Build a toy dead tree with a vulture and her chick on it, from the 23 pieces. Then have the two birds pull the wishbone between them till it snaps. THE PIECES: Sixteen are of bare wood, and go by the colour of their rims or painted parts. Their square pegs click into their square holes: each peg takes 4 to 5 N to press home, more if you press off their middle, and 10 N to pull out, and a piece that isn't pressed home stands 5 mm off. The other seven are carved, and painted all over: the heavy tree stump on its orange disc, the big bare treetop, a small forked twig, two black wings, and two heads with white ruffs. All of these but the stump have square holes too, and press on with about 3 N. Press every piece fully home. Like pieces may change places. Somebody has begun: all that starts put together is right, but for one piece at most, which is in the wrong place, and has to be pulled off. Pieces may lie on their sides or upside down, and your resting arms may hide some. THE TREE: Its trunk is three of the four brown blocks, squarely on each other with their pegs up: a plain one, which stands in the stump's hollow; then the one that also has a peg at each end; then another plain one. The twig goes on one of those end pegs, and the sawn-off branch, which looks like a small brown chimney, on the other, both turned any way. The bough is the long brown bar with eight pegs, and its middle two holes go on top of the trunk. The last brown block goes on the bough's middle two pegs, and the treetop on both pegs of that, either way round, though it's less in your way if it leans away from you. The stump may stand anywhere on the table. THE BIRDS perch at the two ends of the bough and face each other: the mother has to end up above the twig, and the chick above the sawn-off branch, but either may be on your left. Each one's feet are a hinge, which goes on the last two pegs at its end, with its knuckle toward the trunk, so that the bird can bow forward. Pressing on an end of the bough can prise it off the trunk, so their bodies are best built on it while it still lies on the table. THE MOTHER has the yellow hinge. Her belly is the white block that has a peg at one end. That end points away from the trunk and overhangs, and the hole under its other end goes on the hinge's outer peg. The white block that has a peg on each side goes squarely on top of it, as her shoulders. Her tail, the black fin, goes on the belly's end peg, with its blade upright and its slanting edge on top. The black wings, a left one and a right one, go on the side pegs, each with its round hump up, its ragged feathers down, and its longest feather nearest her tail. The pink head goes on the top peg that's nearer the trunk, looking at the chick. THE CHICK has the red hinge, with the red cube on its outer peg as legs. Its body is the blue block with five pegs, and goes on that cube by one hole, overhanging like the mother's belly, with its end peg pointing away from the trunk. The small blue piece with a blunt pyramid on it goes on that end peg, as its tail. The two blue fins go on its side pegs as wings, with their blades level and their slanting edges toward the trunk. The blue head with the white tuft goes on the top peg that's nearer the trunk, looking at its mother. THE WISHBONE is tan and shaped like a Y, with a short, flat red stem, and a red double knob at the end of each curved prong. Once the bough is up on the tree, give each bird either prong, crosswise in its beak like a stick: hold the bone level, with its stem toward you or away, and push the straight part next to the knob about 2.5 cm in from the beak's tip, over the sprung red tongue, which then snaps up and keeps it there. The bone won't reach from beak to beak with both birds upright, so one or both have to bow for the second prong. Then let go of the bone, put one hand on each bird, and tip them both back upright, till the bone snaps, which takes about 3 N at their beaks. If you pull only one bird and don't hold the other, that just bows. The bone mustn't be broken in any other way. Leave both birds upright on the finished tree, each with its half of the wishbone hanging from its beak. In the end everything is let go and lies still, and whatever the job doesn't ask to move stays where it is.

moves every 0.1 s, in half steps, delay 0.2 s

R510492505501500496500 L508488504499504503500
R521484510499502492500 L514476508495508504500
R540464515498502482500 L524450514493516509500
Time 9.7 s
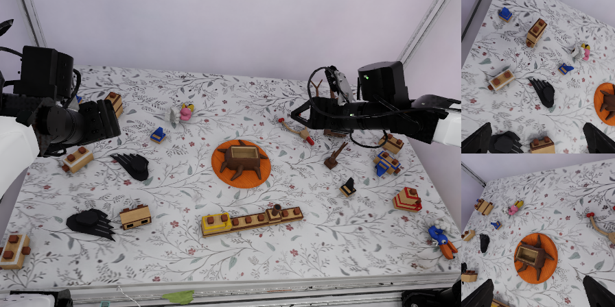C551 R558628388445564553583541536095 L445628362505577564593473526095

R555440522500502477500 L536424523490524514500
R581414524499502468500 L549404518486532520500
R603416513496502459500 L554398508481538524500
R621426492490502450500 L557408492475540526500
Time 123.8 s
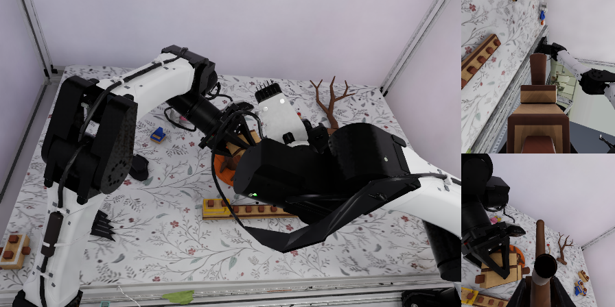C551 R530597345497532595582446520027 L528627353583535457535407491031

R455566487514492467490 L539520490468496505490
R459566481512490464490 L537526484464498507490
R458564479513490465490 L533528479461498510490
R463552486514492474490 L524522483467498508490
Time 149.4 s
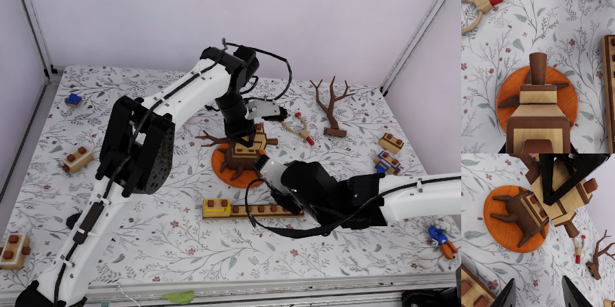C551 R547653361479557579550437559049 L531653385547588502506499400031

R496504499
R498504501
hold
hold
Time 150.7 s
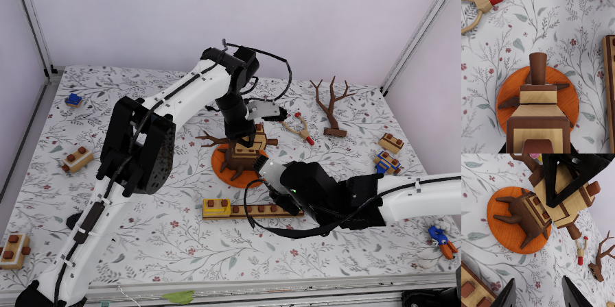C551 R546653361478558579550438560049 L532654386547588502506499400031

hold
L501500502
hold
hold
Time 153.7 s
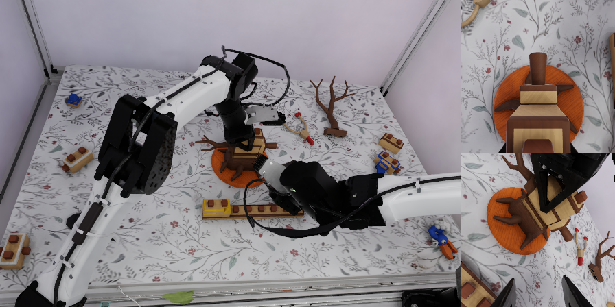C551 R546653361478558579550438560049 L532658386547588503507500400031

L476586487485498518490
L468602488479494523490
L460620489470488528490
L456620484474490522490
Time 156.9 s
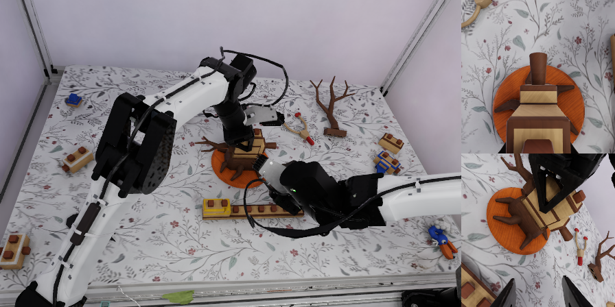C551 R546653361478558579550438560049 L532658386548587504507500400031

L500508500
R501502497503500497500 L500508500
R501504496506502493500 L500508500
R504506494512504487500 L500506500
R505510492517506481500 L500508500
R509510488525508474500 L500508500
R510506486529510470500 L500506500
R513500484533510469500 L500504500
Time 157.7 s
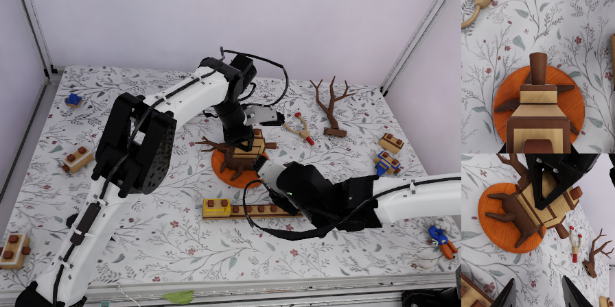C551 R547654362483554582549432555049 L532658386548587504507500400031

R516496486537512467500
R518490485538512469500
R516486486538512469500
R514484486532510476500
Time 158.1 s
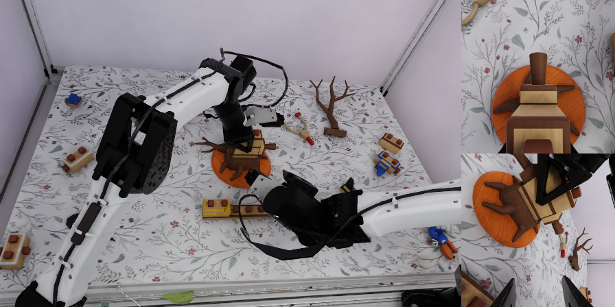C551 R548655359493544590540419542049 L532659386548588503507500400031

R512482485528508479500
R509486490520506486500
R508490493513504489500
R504494494508502493500
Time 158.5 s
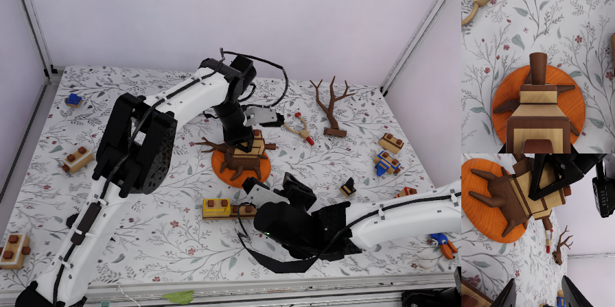C551 R550654358501531595533410529049 L532659386548588503507500400031

R502496493505500496500
R500498494
R500500494
R500500494
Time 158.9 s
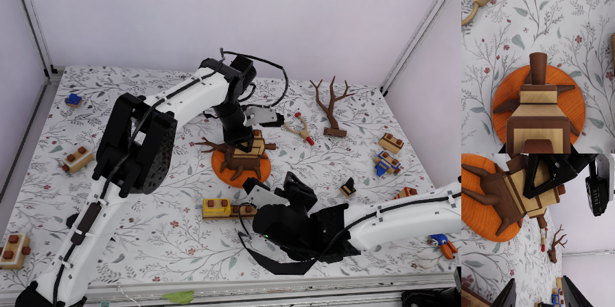C551 R550653358503527596531408525049 L532659386548588503507500400031

R501502496
hold
R502504499
R502504499
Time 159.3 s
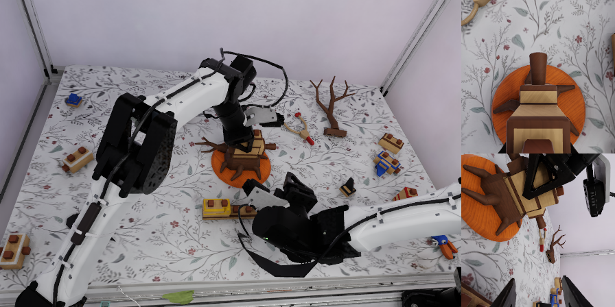C551 R550653357503526596530408524049 L532659386548588503507500400031

R502504499
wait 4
R502504499
R502504499 L500500500500500500524
R502504499 L500500500500500500524
R502504499 L500500500500500500519
hold
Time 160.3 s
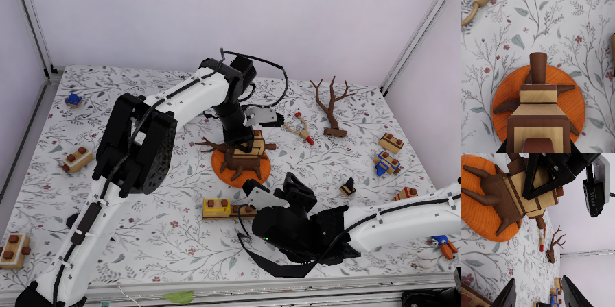C551 R550653357503526596530408524049 L532659386548588503507500400044

R510500509496504501500 L494490500
R516496520494508507500 L489478500
R528488535490514512500 L476456498
R538480550486518520500 L465434498
R551470562479524531500 L458416496
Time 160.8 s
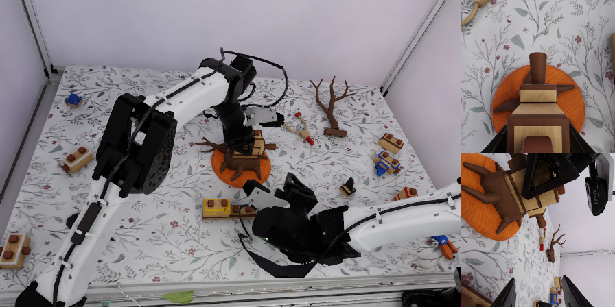C551 R551653358504527596530408524049 L532658386548588503507500400054

R552456566477528542500 L457398492
R534450547483522540500 L468412488
R535450545484522544500 L477428483
R540462541482524543500 L481448477
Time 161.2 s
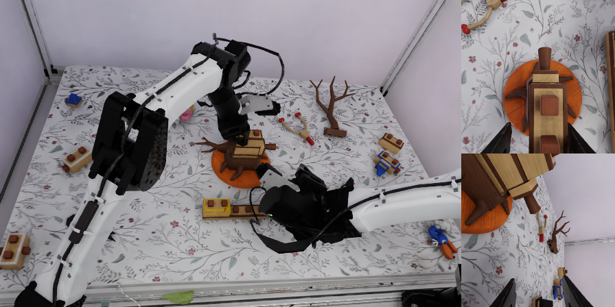C551 R560654367515534593539412526049 L527650388548588505508501400054

R557470545479530546500 L486456480
R565468551477536549500 L488468485
R567468544481536552500 L491480486
R564470536481536552500 L492480490
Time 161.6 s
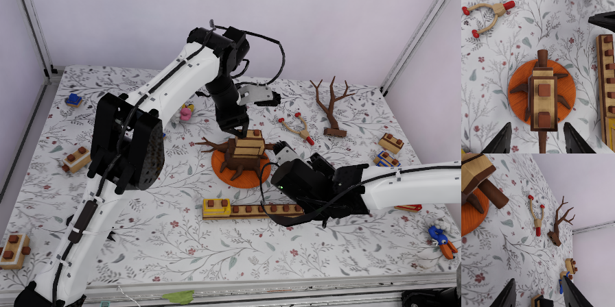C551 R568651374521542588555420525049 L525644387548588504507501400054

R564476530483538551500 L495478491
R565478525483538551500 L495478493
R563478522484540550500 L495478493
R564478517484542550500 L498478494
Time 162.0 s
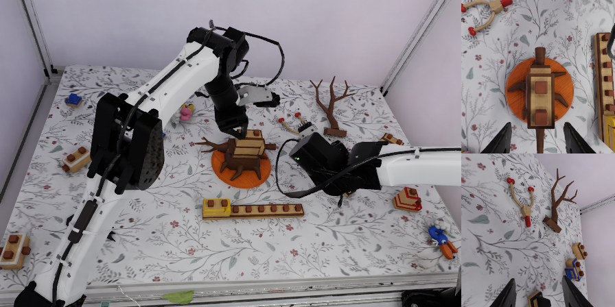C551 R580650380529553580572433518049 L525644386547588503507500400054

R562476513486542550500 L499478496
R561476510488544549500 L501486497
R559476504490544548500
R558476502489544547500 L500506500
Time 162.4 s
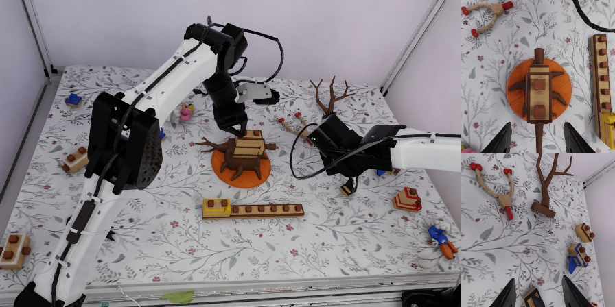C551 R591651383535564569585448506049 L524641385548588503507500400054

R555476499491546546500 L500510500
R556476496491546546500 L501508502
R555476493493548545500 L501508502
R553476489493548545500 L501508502
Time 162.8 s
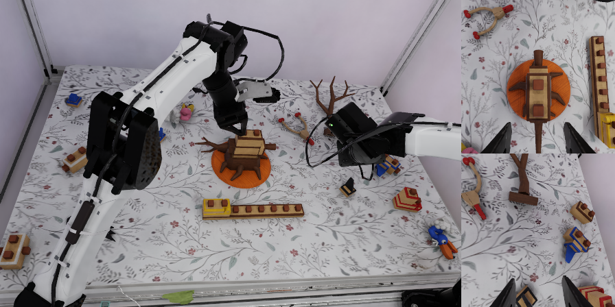C551 R602651384538572558592461488049 L524640385549587504507500400054

R550474486495548544500 L501508502
R548474485495548544500 L501508502
R545474483496550542500 L501508502
R544474482496550542500 L501508502
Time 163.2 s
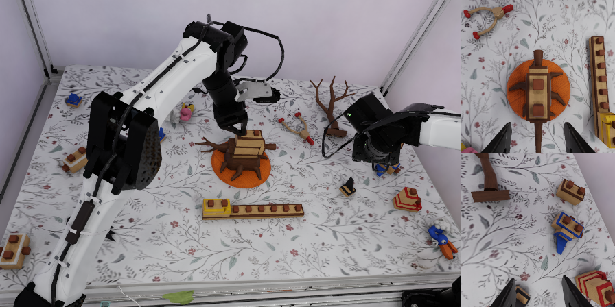C551 R612652384538580546591474468049 L524640385549587503507500400054

R543476478495550540500 L501508502
R542474474495552540500 L501508502
R539474473495552540500 L501508502
R537474472495552540500 L501506502
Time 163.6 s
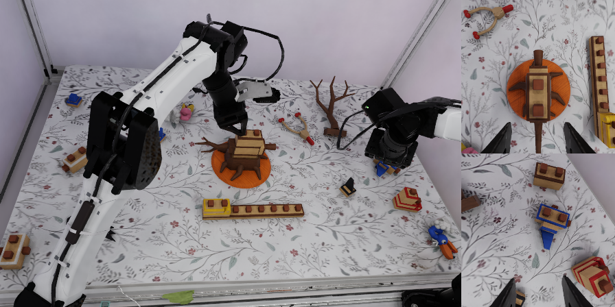C551 R620652382537586536584486448049 L524640385549587503507500400054

R533474469497552537500 L501506502
R531474467497552537500 L501506502
R528474466497554537500 L501504502
R527476464496554536500
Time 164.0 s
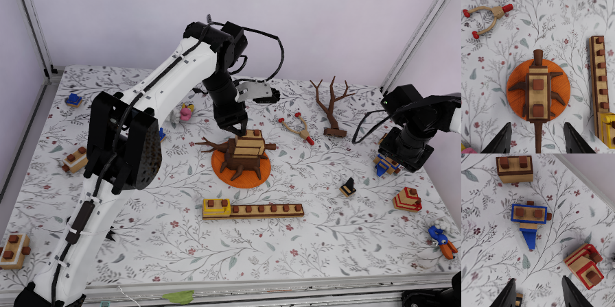C551 R628652379533591525570494429049 L524641385548587503507500400054

R527478463496554536500
R524480461495554534500
R522482460495554534500
R520488456495554534500
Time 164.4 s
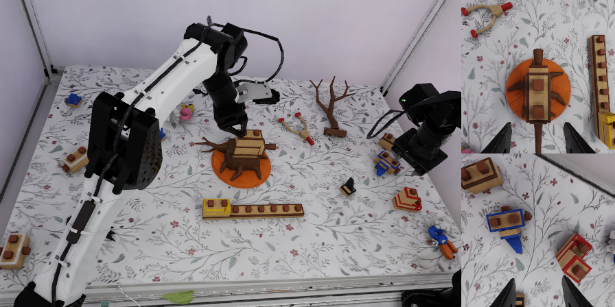C551 R635651376527595516551500414049 L524641385548588503507500400054

R517494453493556534500
R516498450493556532500
R512504446490556531500
R510508445490554531500
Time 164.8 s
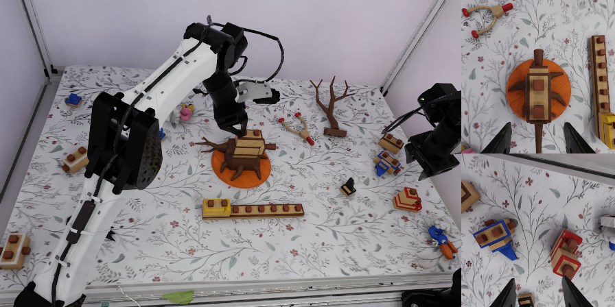C551 R640651373519598510527505404049 L524641385548587503507500400054

R501504455491540527500
R498502458493538526500
R495500463494534524500
R495500463493532522500
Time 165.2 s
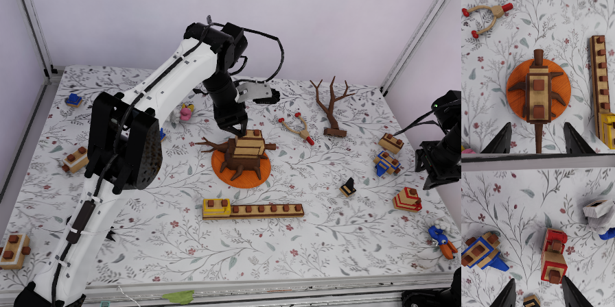C551 R644654368512599504505503400049 L524641385548587503507500400054

R495502470496526518500
R491502476497520516500
R490506478497516516500
R491506486499514515500
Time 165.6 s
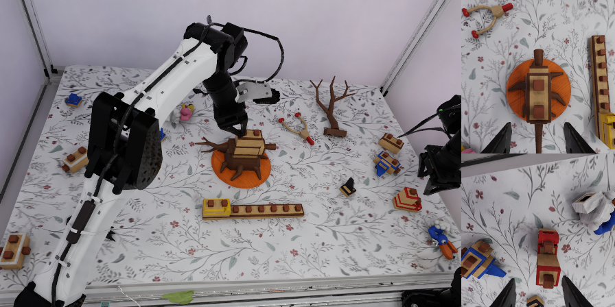C551 R645656365507600500493501400049 L524641385548587503507500400054

R491504488501512515500
R490500491500510513500
R488494491500508513500
R489490493502508510500
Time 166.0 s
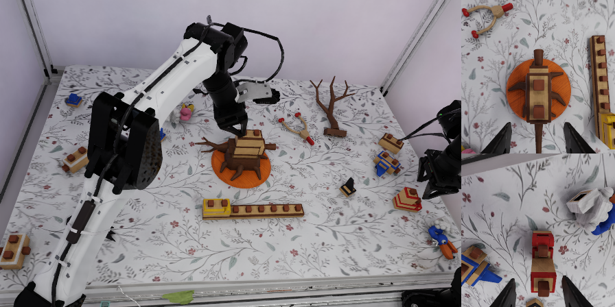C551 R645658364505600499489500401049 L524641385548587503507500400054

R489490493500508511500
R491490493500506511500
R493490492499506509500
R495490491500504506500
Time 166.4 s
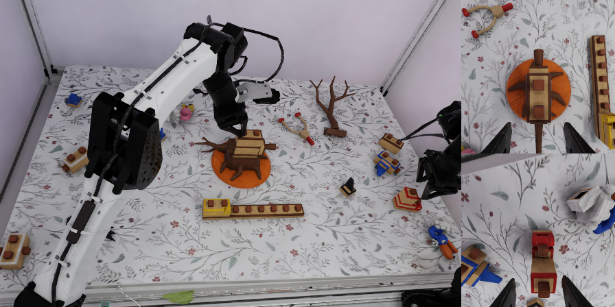C551 R645658364503600500488500401049 L524641385548587503507500400054

R495492491
R497496492
R500500494
R501504496
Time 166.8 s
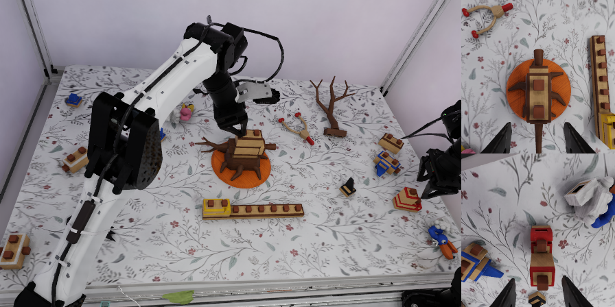C551 R644657363500600501485501401049 L524641385548587503507500400054

hold
hold
hold
hold
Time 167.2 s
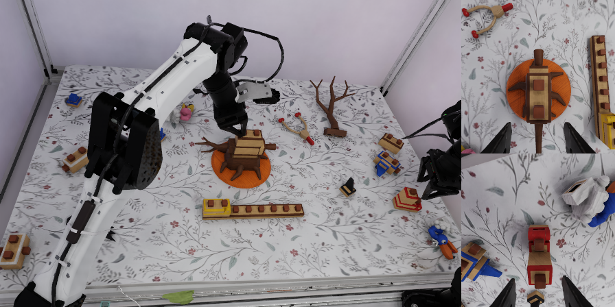C551 R644657363500600500485500401049 L524641385548587503507500400054

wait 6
R499518503
R498534501499498498500
R499550503
R499554509
R499552515
R501546519508498497500
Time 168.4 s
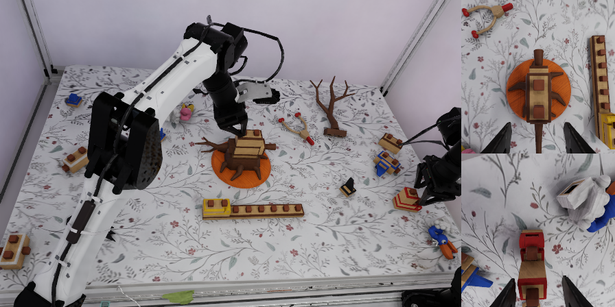C551 R644662360500600497485497401049 L524641385548587503507500400054

R501534519508498497500
R501528519508498497500
R501524519508498499500
R501524515506498498500
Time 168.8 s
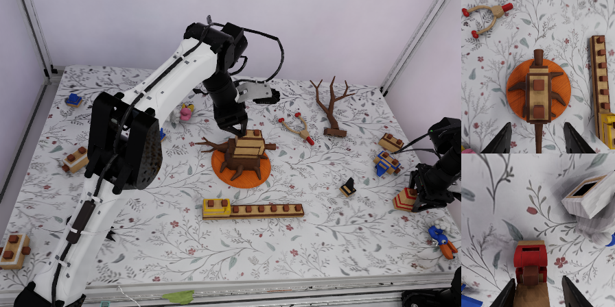C551 R644669360500600497485496401049 L524641385548587503507500400054

R500522513
R501518515
R500518513
R502518512
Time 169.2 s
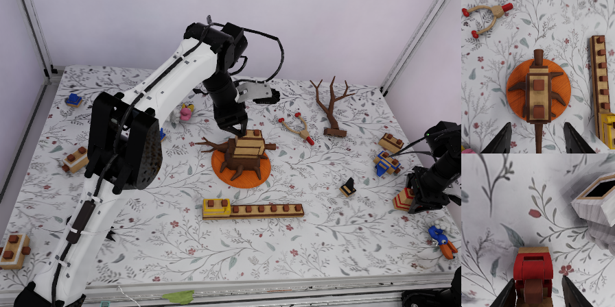C551 R644673361500600497485497401049 L524641385548587503507500400054

R502516510
R502512510
R502506510
R501502508
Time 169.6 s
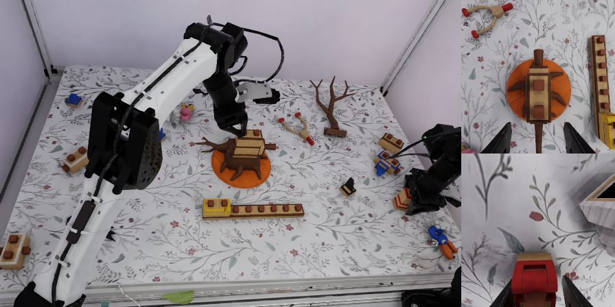C551 R644675361500600498485498401049 L524641385548587503507500400054

R501502508
R502502506
R500502506
R502502506
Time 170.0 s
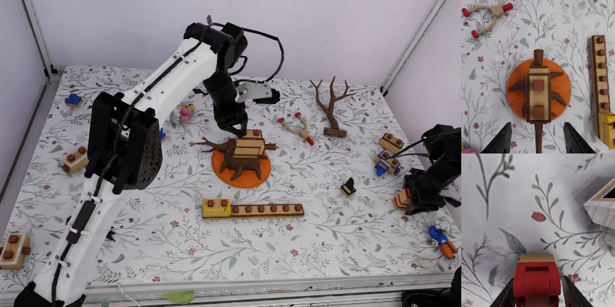C551 R644676362500600498485498401049 L524641385548587503507500400054

R501500504
hold
hold
hold
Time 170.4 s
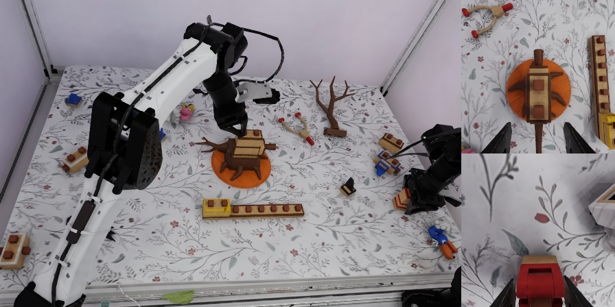C551 R644676362500600499485499401049 L524641385548587503507500400054

R498500501500500500469
R498498501501500502469
R498500501501500502480
R498500501501500502488
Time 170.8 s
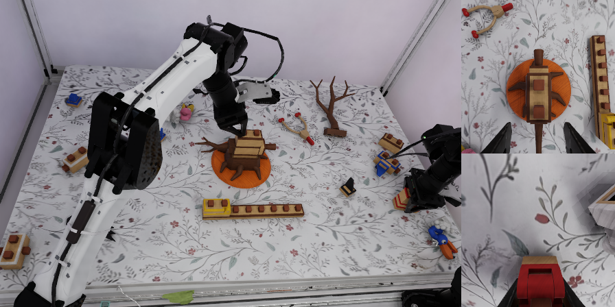C551 R644676362501600499485499401035 L524641385548587503507500400054

R498500501500500500488
R498498501500500500488
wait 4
R501484502 L490492502500496500500
R501470502 L482486504501492502500
R493450505500492500490 L462472507503484501500
R486430514503484501490 L446458509503474501500
R476426522504468501490 L427440510504466499500
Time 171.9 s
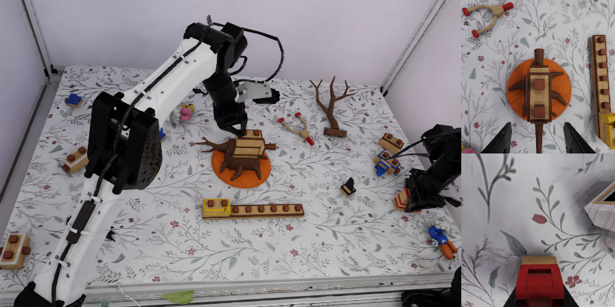C551 R644675362501600498485498401031 L524641385548588503507500400054

R469430520504456501490 L423424516509462497500
R465444515503448501490 L433430514509466497500
R466452512500446500490 L447446511508470497500
R464456513501444502490 L471472508504480499500
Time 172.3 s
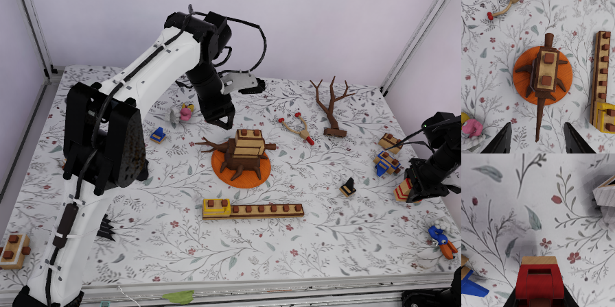C551 R640668365501600499499499400031 L513635386546588510521500402054

R463458516501444502490 L486492503502488499500
R463464516501442502490 L495498504501492497500
R461468514500442500490 L495498504
R460472513498442501490 L497490503
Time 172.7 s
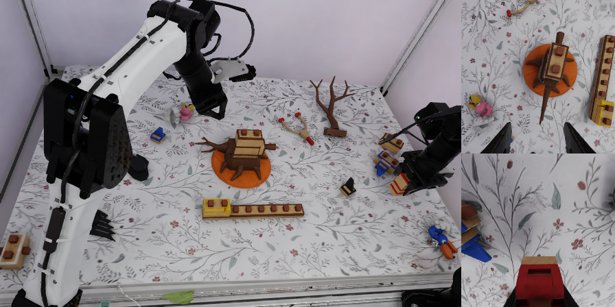C551 R634662367501600500526500403031 L509630387545588516530502405054

R460474513498442501490 L497486503
R460474513498442501490 L497486503
R460474513501442502490 L497490503
R457474511501442502490 L499496503
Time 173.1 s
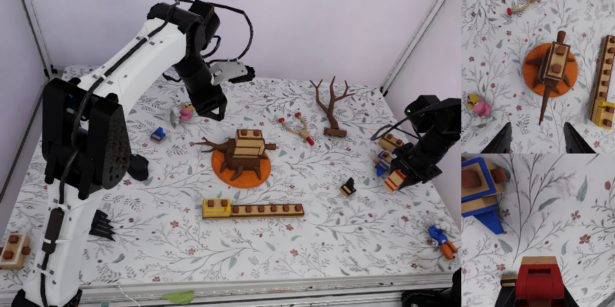C551 R628659368501600500551499414031 L508631387545588516531502405054

R457474509501442502490
R455474510501442502490 L499506498
R455476510501442502490 L499506498
R454476508501442502490 L499504498
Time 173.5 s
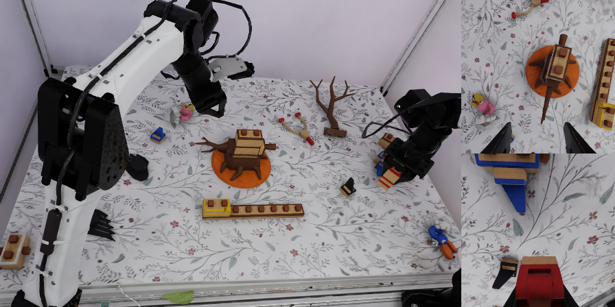C551 R621657370501600501572499431031 L508629388546587518532503405054

R453478506501442502490
R453478505501442502490
R453480505499442503490
R453480505501444502490
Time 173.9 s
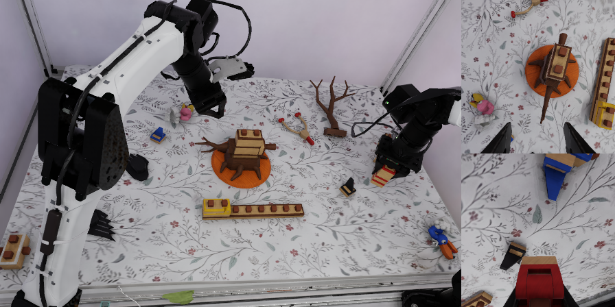C551 R614655370502600501588499453031 L508629387546587518532503405054

R453482505501444502490
R451484501501442502490
R451484501501442502490
R451486501501442502490
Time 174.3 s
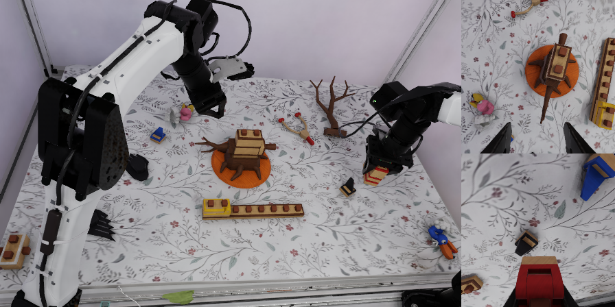C551 R607654369502600501598498479031 L508629387546587518532503405054

R451486501501442502490
R451486499501442504490
R451488499501442504490
R450488497501442504490
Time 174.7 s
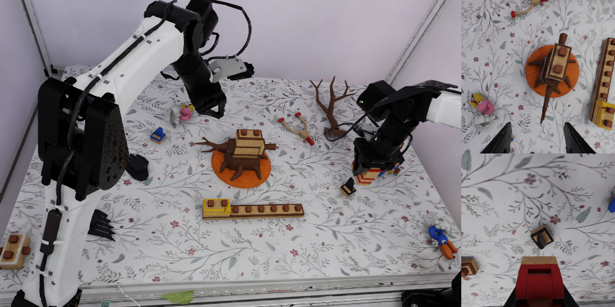C551 R600654368502600501600498507031 L508629387546587518532503405054

R447490496501442504490
R447490494501442504490
R447492494499442504490
R447492494499442504490
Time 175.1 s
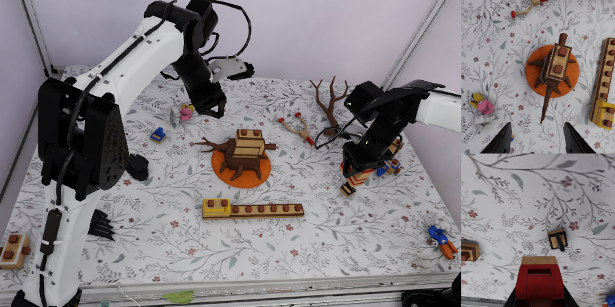C551 R593654367502600501594498533031 L508629387546587518532503405054

R446494492499442504490
R447496490501442504490
R446496488501442504490
R446498488502442506490
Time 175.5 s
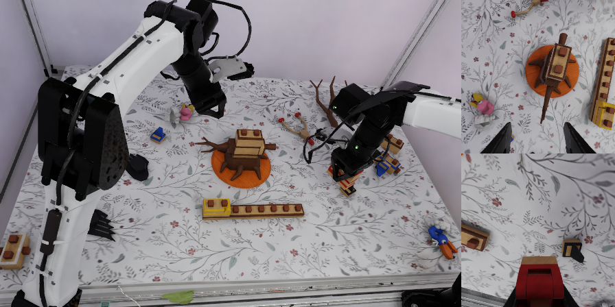C551 R586655364502600501582498558031 L508629387546587518532503405054

R445498488502444506490
R443500489502444506490
R442498492503442508490
R439500490503442508490
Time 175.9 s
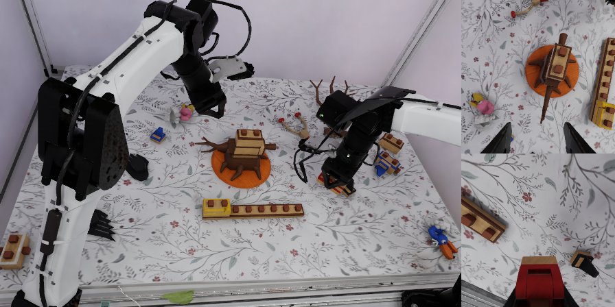C551 R580656360503600500563498578031 L508629387546587518532503405054

R441500490503442508490
R438500489503442509490
R438500489503442509490
R439502486503442509490
